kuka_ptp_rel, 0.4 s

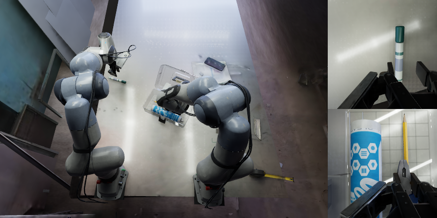R joints 14 22 17 -138 42 172 101, 470 -19 32, 13 31 -94, 92 -39 0, 22. L joints 14 38 -10 -91 8 128 -72, 690 364 97, -1 -1 -100, -96 28 1, 42. Camera -169 -17 1214, 46 1 -89, 5 -100 1

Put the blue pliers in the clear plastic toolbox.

R: GRIP(0.2)
L: PTP_REL {A1 0.02, A2 -0.06, A3 -0.05, A4 0.00, A5 -0.08, A6 -0.39, A7 0.05}
L: GRIP(41.7)
